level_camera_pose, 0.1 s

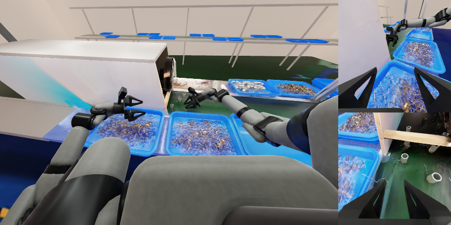R 122 465 516, -81 58 -7, -8 1 100, 43. L -149 352 377, 91 26 33, 34 0 -94, 89. Base. Camera 501, 0 72 69, 100 0 0
R530616379419558493492501600043 L463588344591526533534500406089 B500500500

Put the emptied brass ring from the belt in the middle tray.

R530615379419558493492501600045
